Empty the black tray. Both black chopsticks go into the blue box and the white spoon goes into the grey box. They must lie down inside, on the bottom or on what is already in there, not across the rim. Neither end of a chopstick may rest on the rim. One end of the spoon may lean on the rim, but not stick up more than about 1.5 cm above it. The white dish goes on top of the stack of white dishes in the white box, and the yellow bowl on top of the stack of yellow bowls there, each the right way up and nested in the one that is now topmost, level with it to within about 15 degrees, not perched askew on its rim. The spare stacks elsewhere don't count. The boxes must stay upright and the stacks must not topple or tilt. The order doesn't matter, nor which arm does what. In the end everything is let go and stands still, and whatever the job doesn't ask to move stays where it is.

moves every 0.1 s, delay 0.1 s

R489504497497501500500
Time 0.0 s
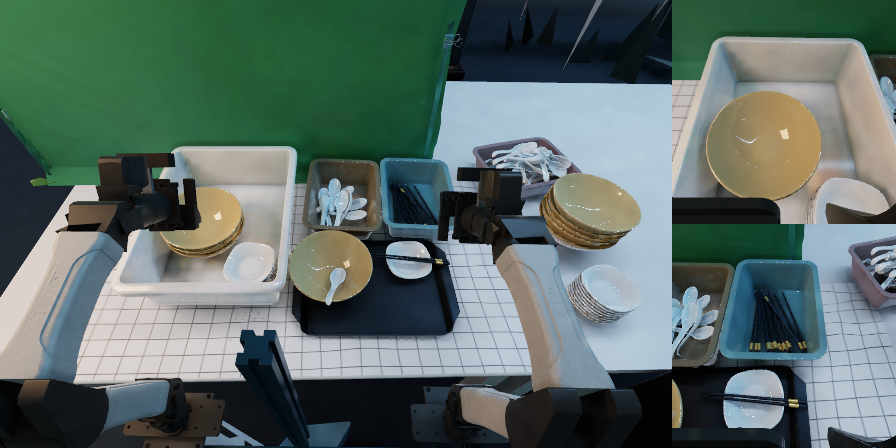C551 R568650367502566575600501497074 L417644370501564577600498500074

R479508494495502501500
R467513490491503501492
R462519486487505501492
R464524484485507501500
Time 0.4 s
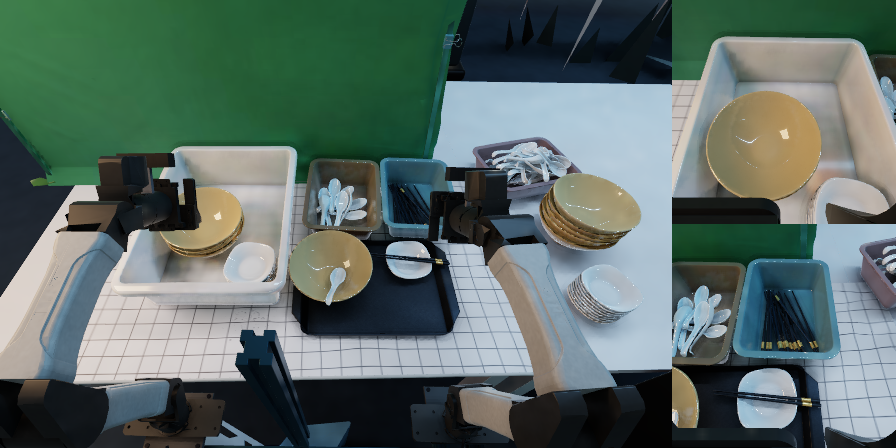C551 R558650366499567574600502499062 L417644370501564577600498500074

R467528482483509500496
R468528481483510500493
R468526481483510499500
R467525481484510499496
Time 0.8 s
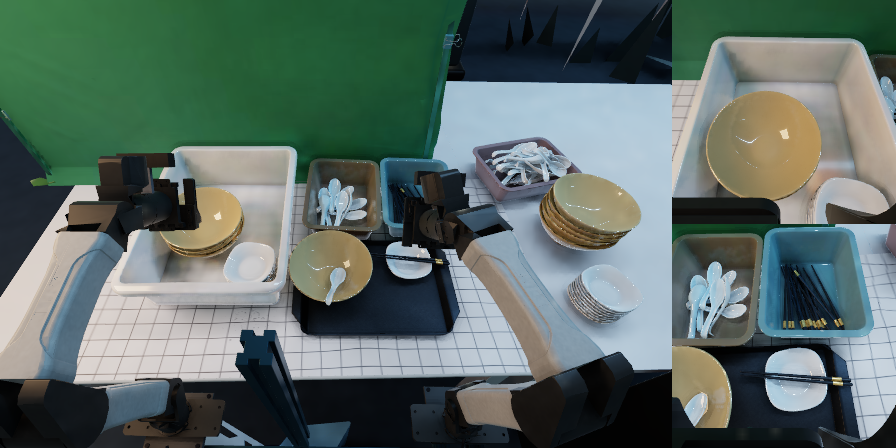C551 R544655362500576565600504495062 L417644370501564577600498500074

R467525481484510499493
R467526480484510498500
R481520485487509498500
R481520485488508498493
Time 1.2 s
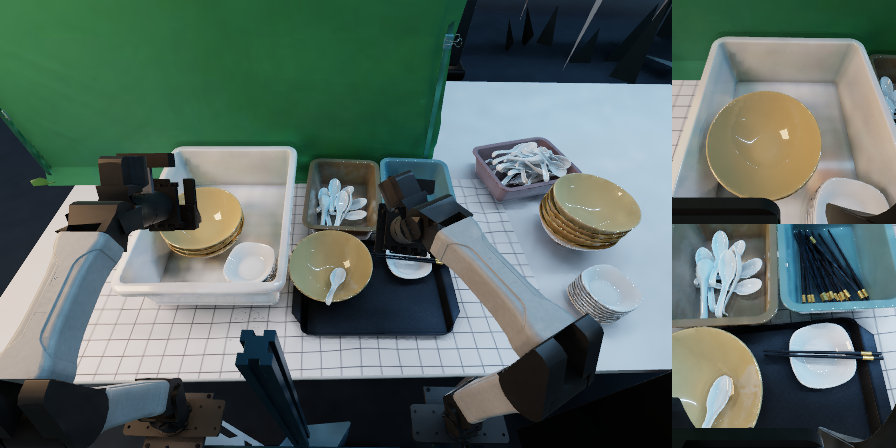C551 R531661359502584555599504490054 L417644370501564577600498500074

R478519484487508498495
R469521483486508498500
R462524481485507498496
R464526479484507497495
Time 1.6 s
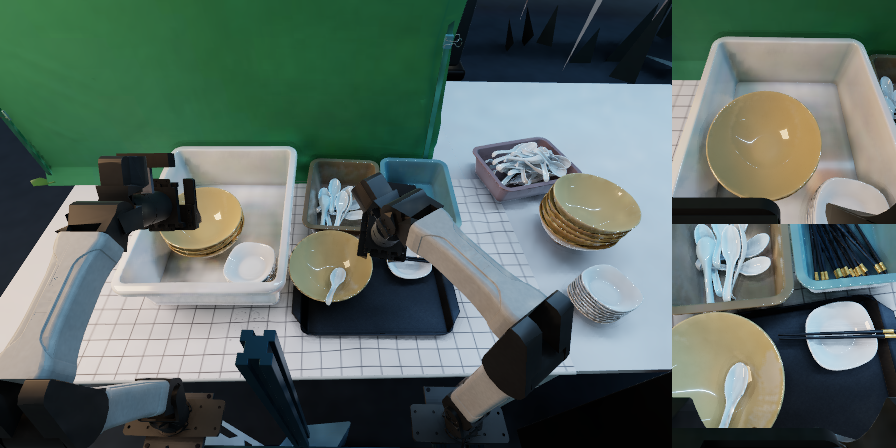C551 R521664356503588547599505485045 L417644370501564577600498500074

R466525479484508497500
R479519484488506498505
R481517483488506498493
R483516483488505498495
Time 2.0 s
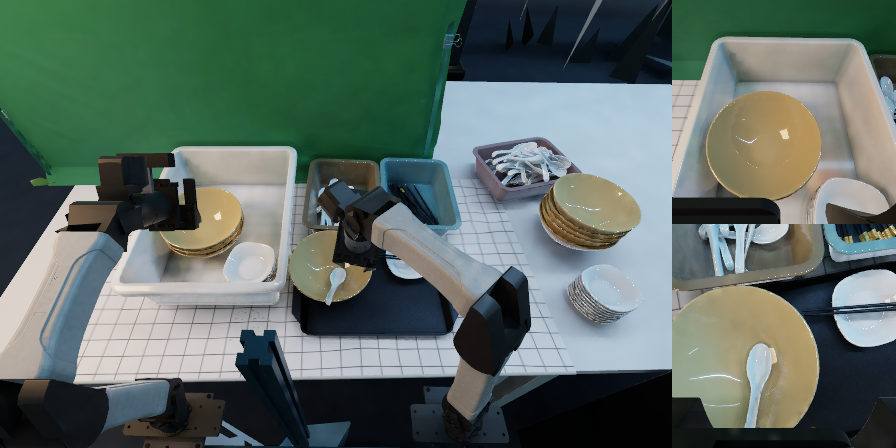C551 R511669353505592538598503479041 L417644370501564577600498500074

R479516485488505498500
R479518484489503498500
R484517484489503498500
R490514486491502498500
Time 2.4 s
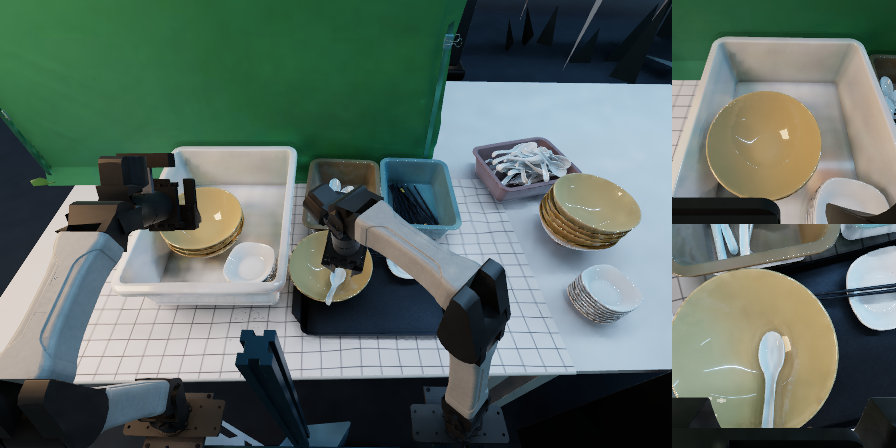C551 R504671351506595532597502476039 L417644370501564577600498500074

R492512488492502498500
R493512489492502497500
R492513489492501497500
R492513489493501497500
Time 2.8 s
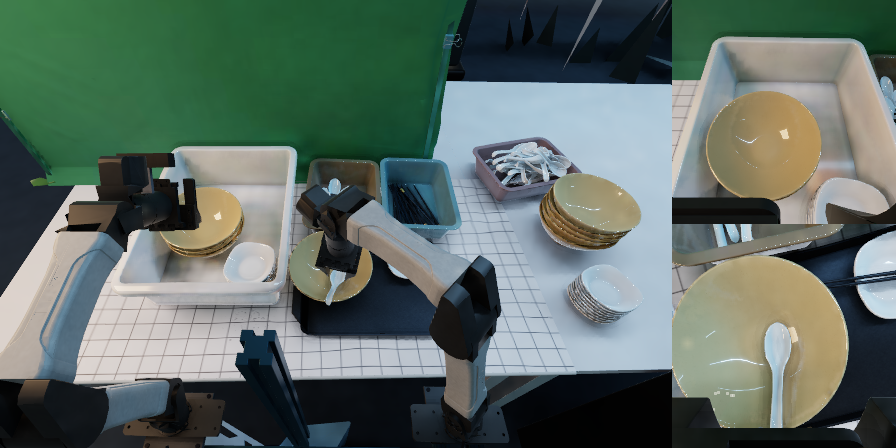C551 R501672350505596529597502474039 L417644370501564577600498500074

R493513488493501497500
R494512489493501497500
R496511491494501497500
R499511492494500497500
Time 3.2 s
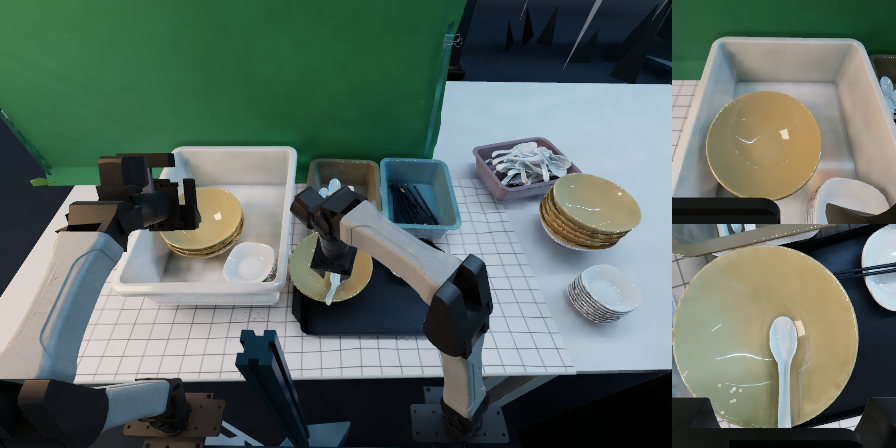C551 R499673349505596527596502473039 L417644370501564577600498500074

R501511492495500497500
R501510492495500497500
R501510493495500497500
R501510493495500497500
R501509494496500497500
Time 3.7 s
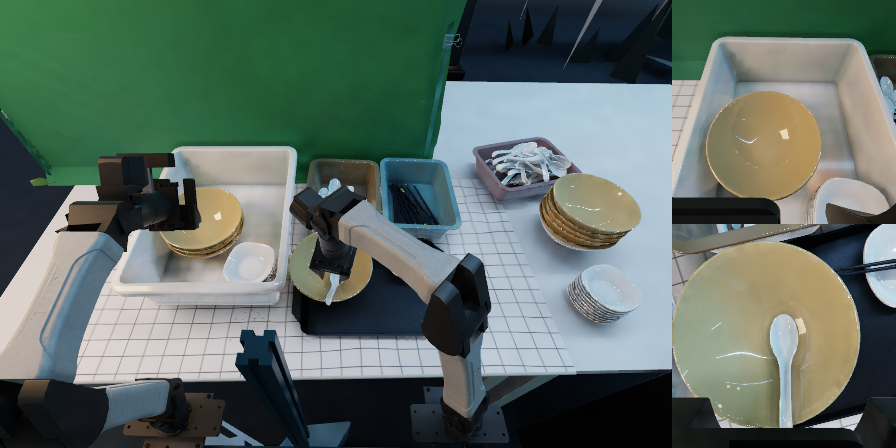C551 R499674349506597525596501473039 L417644370501564577600498500074

R501507495497500498500
R500503497
R501501498
hold
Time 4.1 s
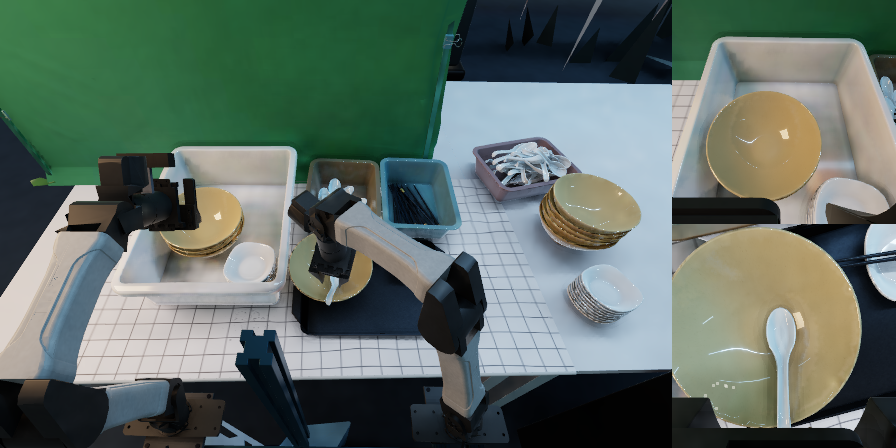C551 R499675348507597522596499473039 L417644370501564577600498500074

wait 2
R500515503500499499500
R500529506
R499537509
R497537513502498501500
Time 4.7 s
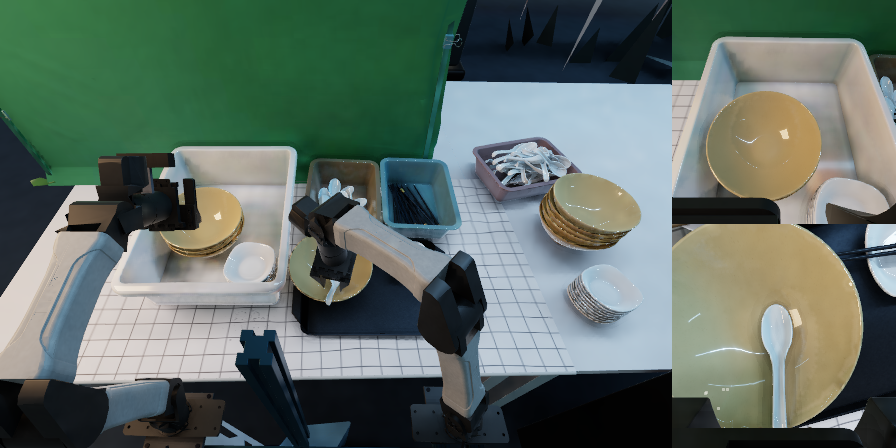C551 R500682346510598519596495473039 L417644370501564577600498500074

R495533516503498503500
R495530517504498504500
R496520516503499503500
R497514513502499502500
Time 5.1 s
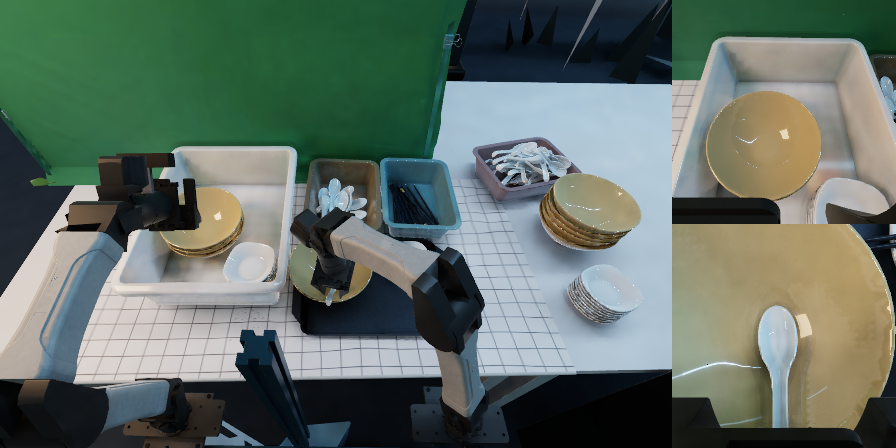C551 R499691349509597521596497474039 L417644370501564577600498500074

R498508509502499502495 L505501498500503502500
R499505507502499501495 L510502495499506505500
R500504506501499501495 L519504490499511509500
R500502506 L525507486499515513500
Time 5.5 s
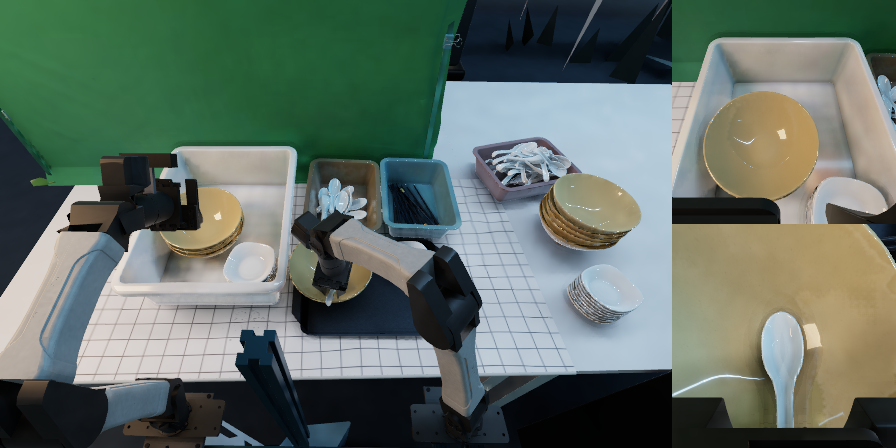C551 R499693349508597521597497474033 L420644370504564577600500495074

R500502506 L526510482498517517494
R501502506 L524515480496517519494
R501502506501499501471 L521517481495517520495
R501502505501499501471 L519519480494517521500
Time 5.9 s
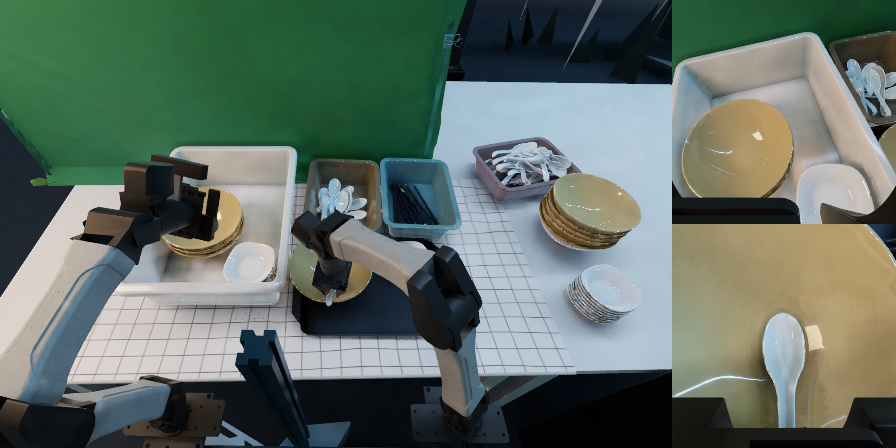C551 R499693350508597522597498474017 L432644366511563577596514475068

R500502503501499500484 L518519480495517522500
R500502501501500500489 L518519479495517522500
R501487503503500499489 L515518480495516522500
R501472505506500498489 L512517481495515521500
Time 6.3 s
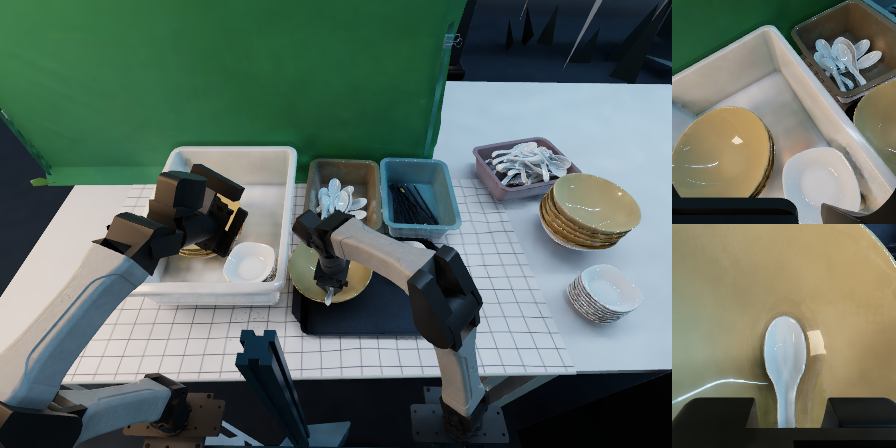C551 R499693351507597522597499475012 L441646361515566574584530456065

R502467506507500498490 L506516485496511518500
R502455508510500498490 L504516487496510517495
R505449509510500497490 L505517488495510516495
R507442508511500497490 L507517487495511517500
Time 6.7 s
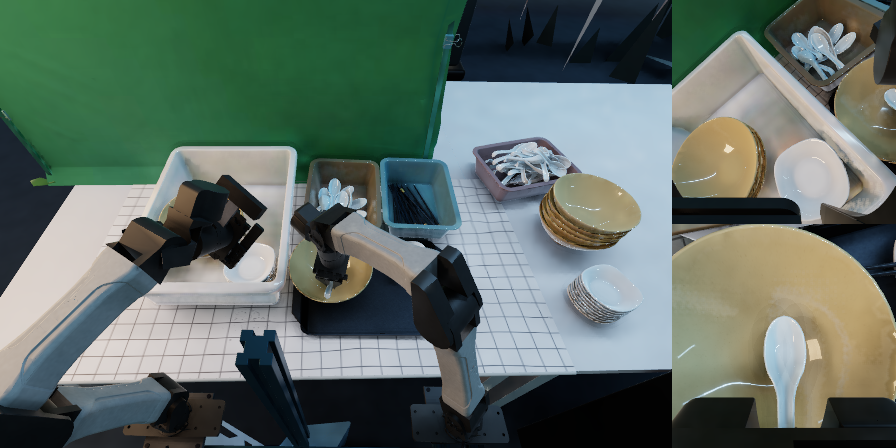C551 R499686354509596527597499475012 L446647357517567572574540446056

R506451505510500498490 L504517490495508514500
R510461512510498496490 L504517490495508515500
R515468520510496495490 L506516490495509515500
R516466532512494495490 L510517488495511517500
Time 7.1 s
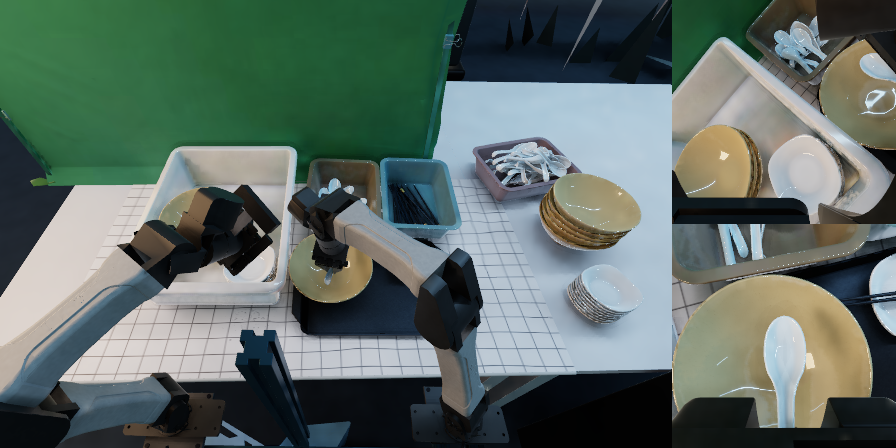C551 R499676358509593536597499477012 L450648354517569570563546438060

R516475541512494495490 L511516489496512517500
R518488546511494494490 L510513490497511517500
R516499547510493494490 L509511490497511516500
R509500535507494495490 L504509493498508514500
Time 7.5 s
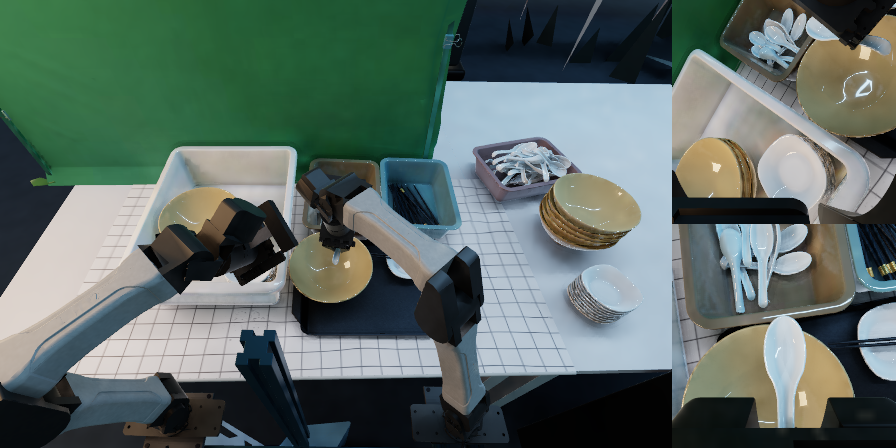C551 R504672371510589545598498481012 L456652351518573566548552429060

R506497536509493496490 L505507493498508513494
R505493540510492497490 L507505493499509513494
R507492547512492498490 L511506491498511514500
R505491539510494499490 L508506493498509513500
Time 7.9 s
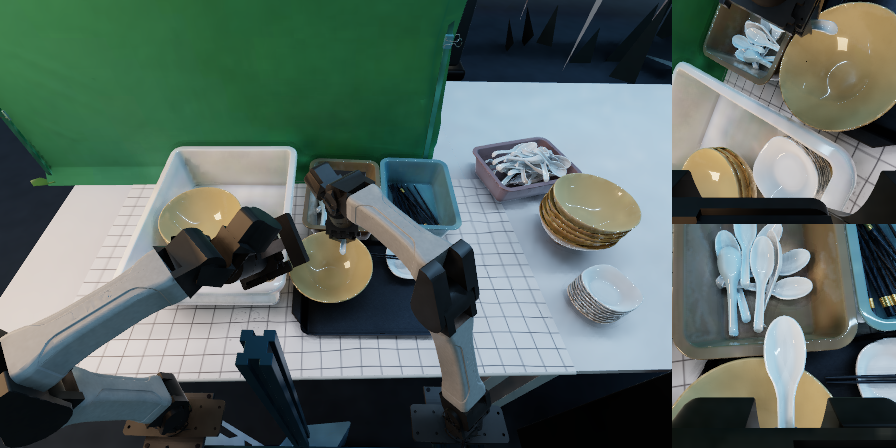C551 R507675381510586550599495488012 L459653348518575564536555425054

R507492541510494498490 L507507494499509513500
R505493542510493498490 L508506493499509514500
R505493548511492498490 L511506492499511515500
R503493538510494498490 L508505494499509513500
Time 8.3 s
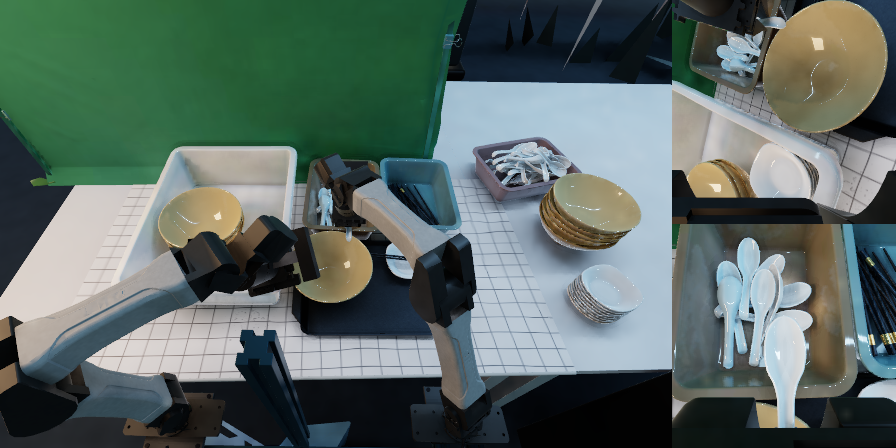C551 R511677393509582556600493494012 L464654346517577561522558421054

R505493539510494498490 L507507494499509513495
R505492540510493498490 L508507493499510513495
R505492547511492499490 L513508492499512514500
R503491538509494500490 L510507494499509512500
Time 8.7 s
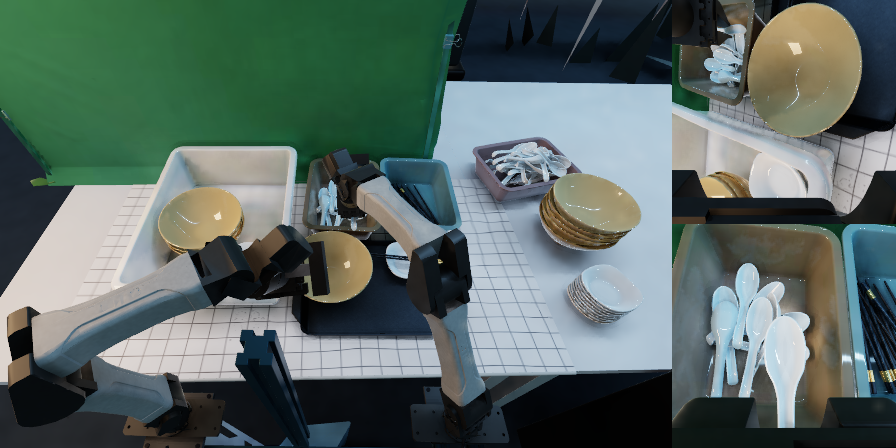C551 R514678405509578562600490499012 L468655343517579559509558419048

R503492535508494500490 L514511493499512514500
R501491533508494499490 L519515491500515516500
R497490525507494500490 L524524491500517516500
R494490515505496501490 L523529494500516514500
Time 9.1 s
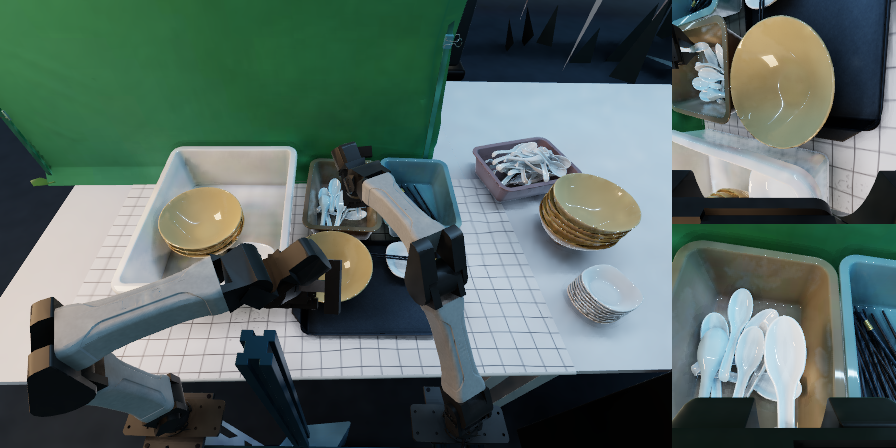C551 R517680415507574567599488503012 L476660339516582555488557419048

R495489506503497501490 L518529499501513510500
R495489504503498502490 L513527501501510508500
R495490504503499502490 L510526501501508506500
R495490503502499502490 L509524501501507505500
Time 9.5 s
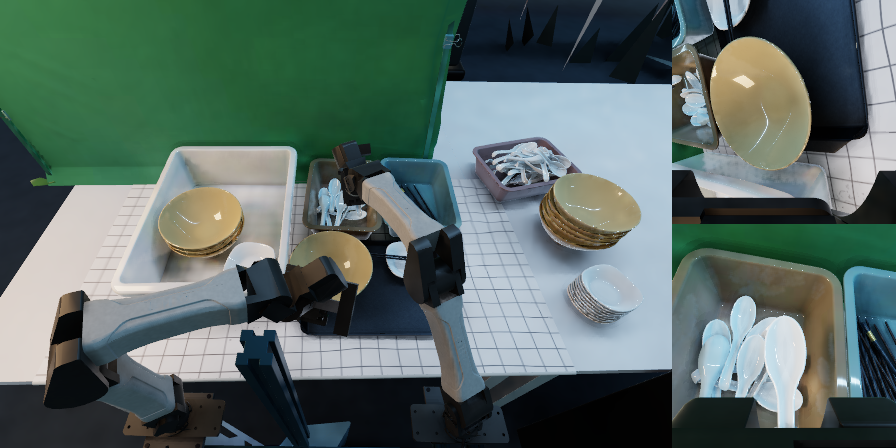C551 R517679416506574567599488504012 L480665339517582555479557421048

R496491502 L507523501500506504500
R497493501 L506521501500505504500
R499499498 L506520500499504503500
R500503497 L505520499499504503500
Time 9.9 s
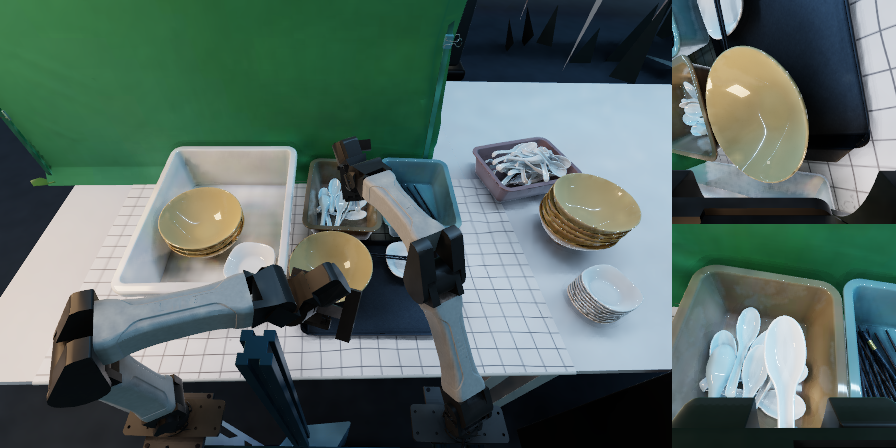C551 R516676417504572570599490504012 L482669340519581555476559423048

R501503497 L504521498498504504500
R501503497 L504522498498504504500
R501503498 L503520497498504504500
R501502498 L502518497498503504500
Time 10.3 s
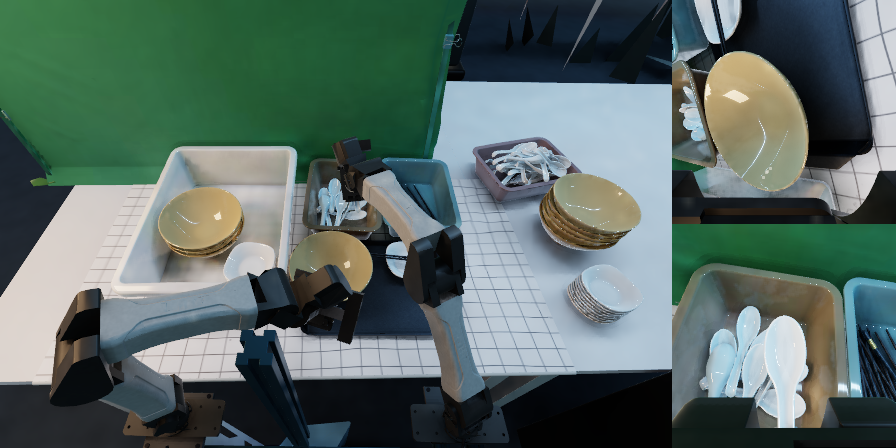C551 R516677417504572569599490504012 L483671341520581555475559423048

R501502499 L501515496498503504500
L500514496498503504500
L499513496498503504500
L498514496497502504500
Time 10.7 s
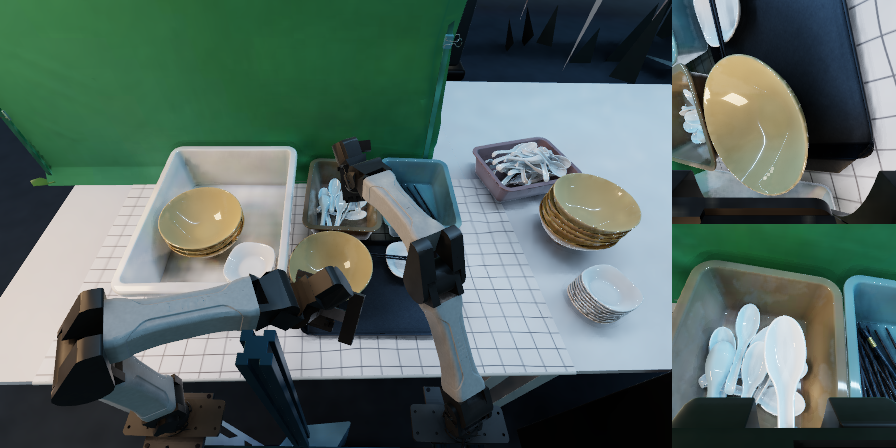C551 R516677416505573569599490504012 L483672341520581555473559424048

L498512496497502504500
L499508497498501503500
L499504498
hold
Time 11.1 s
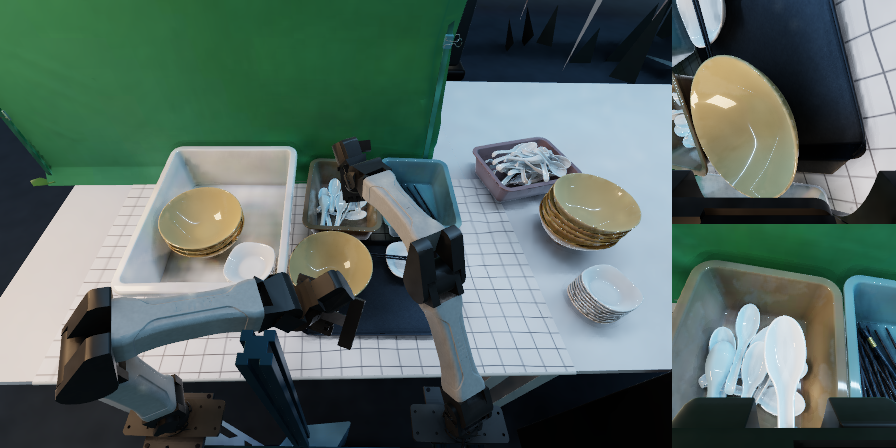C551 R516677416505573569599490504012 L484675340519582553471557423048

hold
hold
R499514506 L501512503501500500500
R499528512 L503524506
R498528512 L504522506
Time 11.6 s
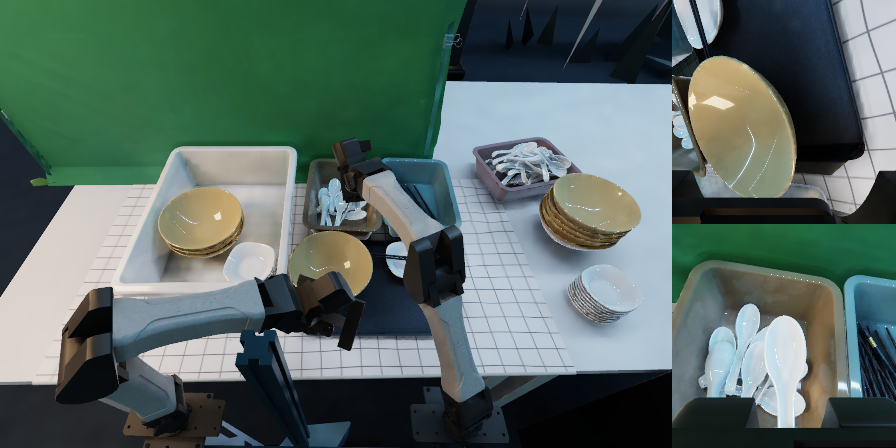C551 R516679417504572569599490504012 L483678340518583553469556423048

R499533513 L508522510
R500530515 L513521514503499495500
R500525516503500501490 L514522518503499494494
R500523516504500501490 L512523520503499495494
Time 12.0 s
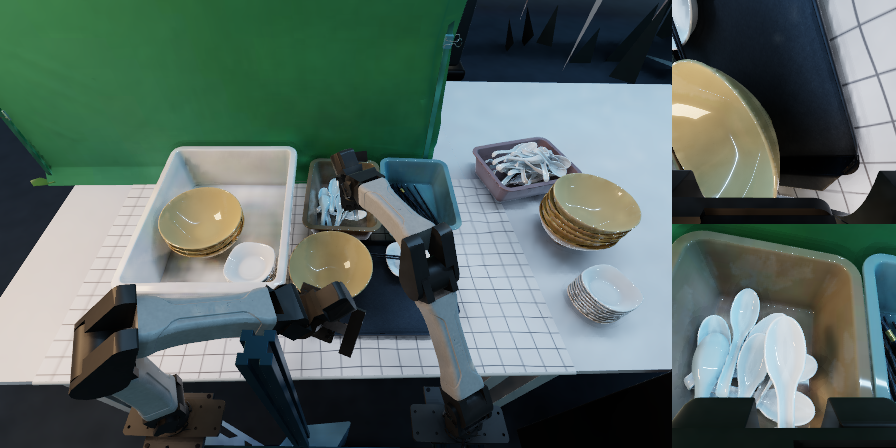C551 R516690420505574567599489505012 L484687341517583553468555423046

R499516512503500501490 L511519522503499495494
R499509509503500501490 L512516522503499495500
R500505507 L511509518502500495500
R501506504 L509504513502500496500
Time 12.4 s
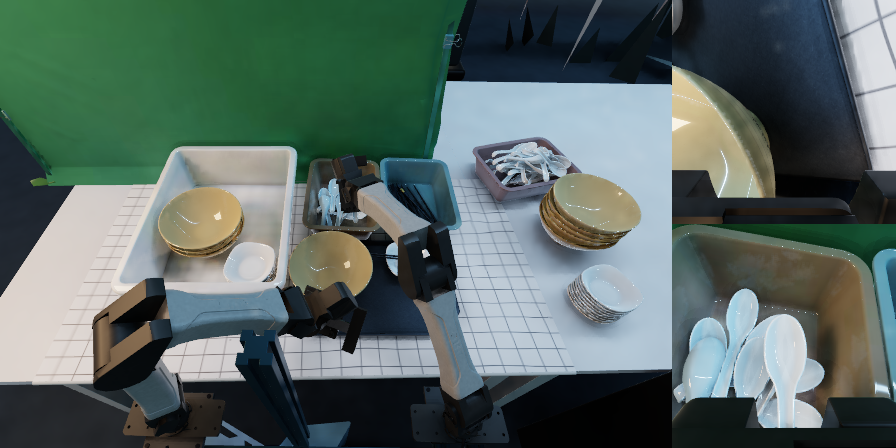C551 R515693422505573568599490504012 L487695346518583553469556423039

R502507503 L506500509502500496495
R502507503 L505499507502499497495
R502507502500500500514 L503500506501499498490
R502507502500500500513 L501500506
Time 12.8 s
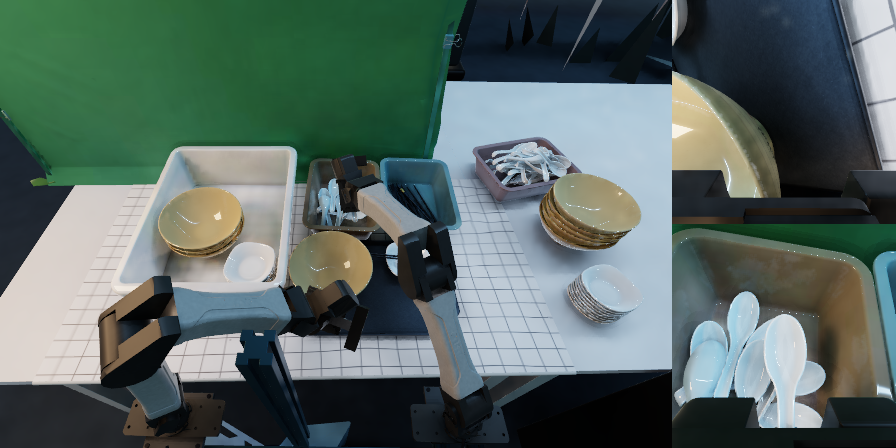C551 R515694422505572569599490504012 L488695346519582554469557424032

R502493496500500499513 L501499506501499498490
R502477492 L501499506
R502473491 L501499505
R502459488 L500499504500499499481
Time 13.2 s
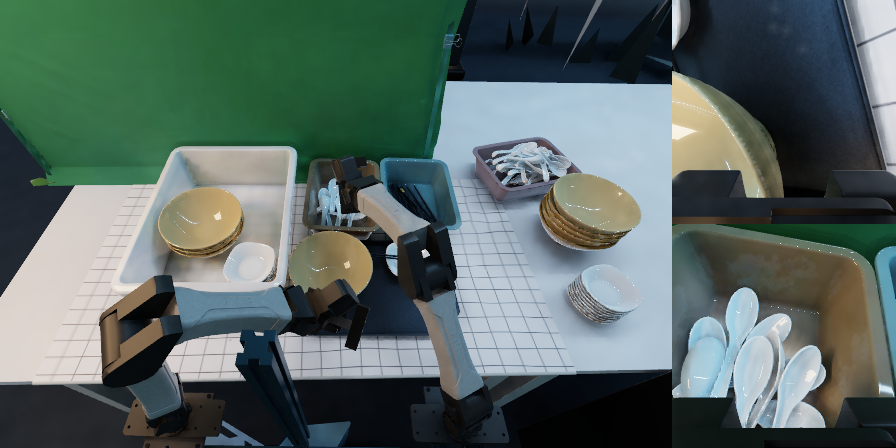C551 R516695421505574567599489504024 L488695347520582554470558424021

R501442487503500501500 L500500502500499500478
R501427486505500502500 L500500501500500500491
R499430489507500503500 L500500500500499500494
R507433485507495503500 L500500500500499500494
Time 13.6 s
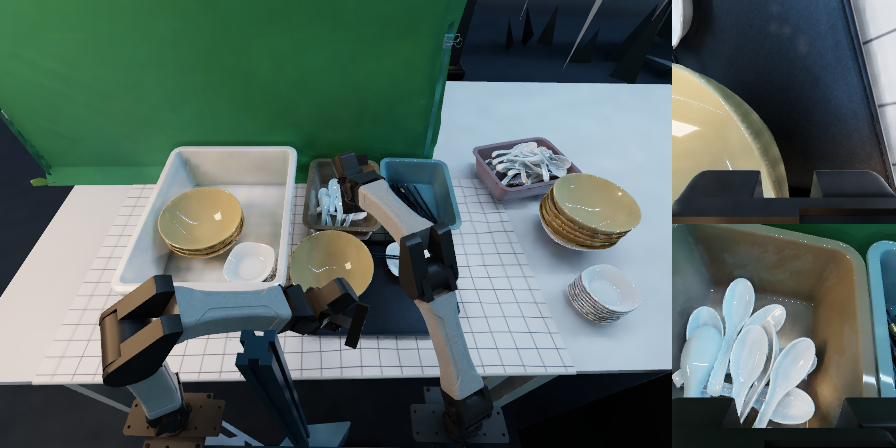C551 R517687418506575566599488505024 L488695348520581554470558424007

R516442479505490503500 L500500500500499500494
R519453478502488502500
R526464482503483503500 L506490496
R533472486503479504500 L511481492
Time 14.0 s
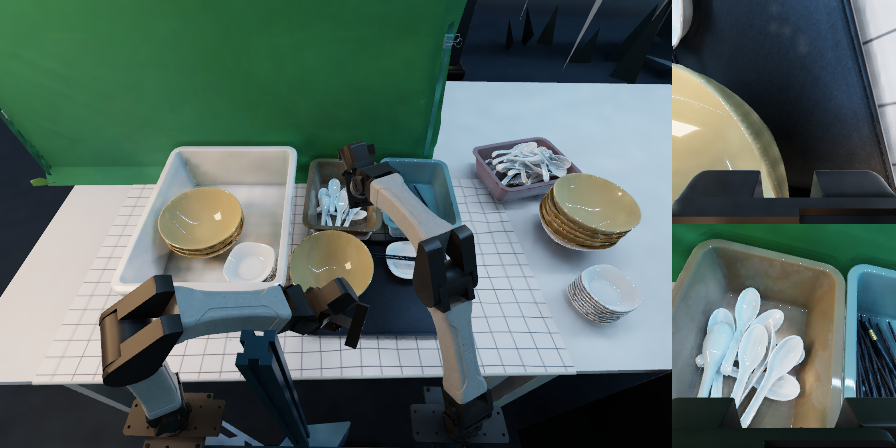C551 R521676412498575566598490515024 L488695348520582554470558424007

R525481488503482503500 L510481493
R519478493505482504505 L509468494
R512476496507481505505 L510455498503500498494
R512476491506479505500 L512444501504500497494
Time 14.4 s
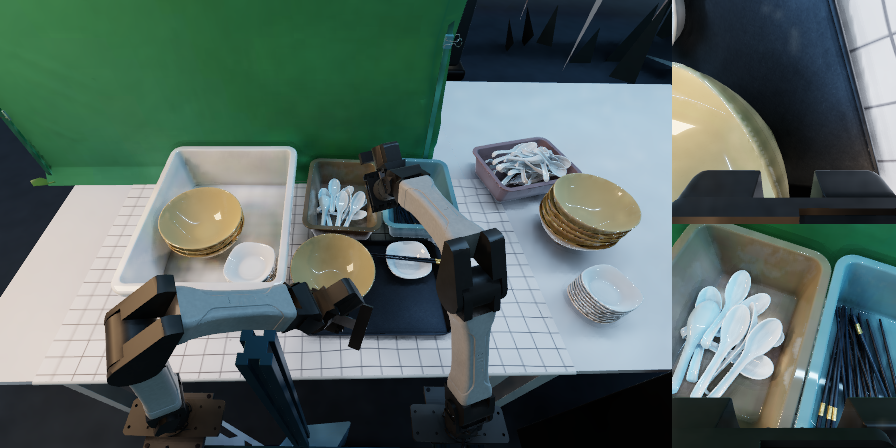C551 R533678406485578561595493531029 L489691345516585550468552421006

R515475490506479505500 L511435505506498495494
R520474492507480505500 L507432506506497494494
R521476491507480504500 L502431505506495495494
R512477493506484503500 L498442504506496496494
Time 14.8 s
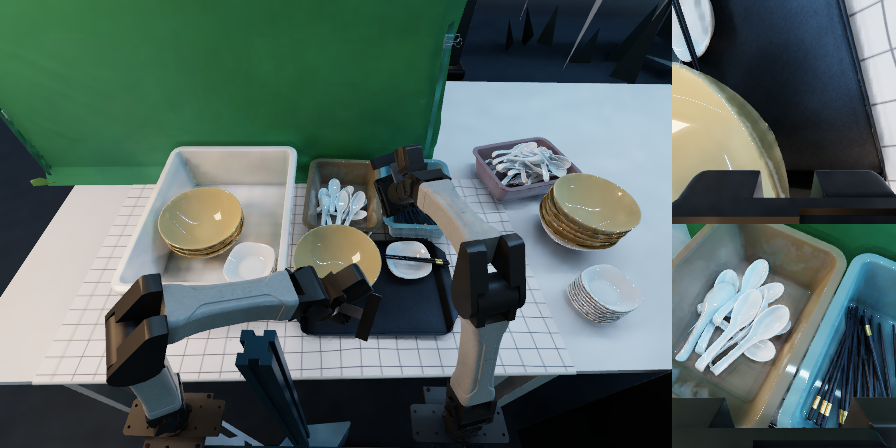C551 R540677404474577558589497545029 L492679346516585550469552421006

R510478491506483503500 L490443506506492496494
R512480489505482503500 L482444509507489497494
R516481484504481503500 L477438511507486497494
R514481486504485502500 L480444513509487496494
